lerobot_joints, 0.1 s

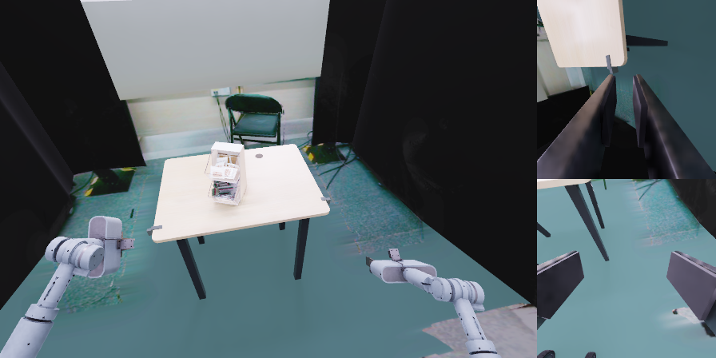R joints 116 -78 -88 -79 17 51 -8, 624 -388 80, 69 3 -72, 3 -100 -1, 88. L joints -105 -82 100 -109 3 75 72, 617 474 181, 61 7 -79, -79 -8 -61, 16. Base. Camera 118 -2 887, 76 1 -65, 1 -100 -1
{"right_j1.pos": 116.3, "right_j2.pos": -77.8, "right_j3.pos": -88.1, "right_j4.pos": -78.8, "right_j5.pos": 17.1, "right_j6.pos": 50.8, "right_j7.pos": -7.5, "right_grip.pos": 99, "left_j1.pos": -105.1, "left_j2.pos": -82.0, "left_j3.pos": 100.0, "left_j4.pos": -109.1, "left_j5.pos": 2.8, "left_j6.pos": 75.4, "left_j7.pos": 72.1, "left_grip.pos": 18, "forward.pos": 0.0, "left.pos": 0.0, "turn_left.pos": 0.0}

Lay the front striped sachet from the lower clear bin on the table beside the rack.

{"right_j1.pos": 116.3, "right_j2.pos": -77.8, "right_j3.pos": -88.1, "right_j4.pos": -78.8, "right_j5.pos": 17.1, "right_j6.pos": 50.8, "right_j7.pos": -7.5, "right_grip.pos": 99, "left_j1.pos": -105.1, "left_j2.pos": -82.0, "left_j3.pos": 100.0, "left_j4.pos": -109.1, "left_j5.pos": 2.8, "left_j6.pos": 75.4, "left_j7.pos": 72.1, "left_grip.pos": 17, "forward.pos": 9.6, "left.pos": 0.6, "turn_left.pos": -1.2}
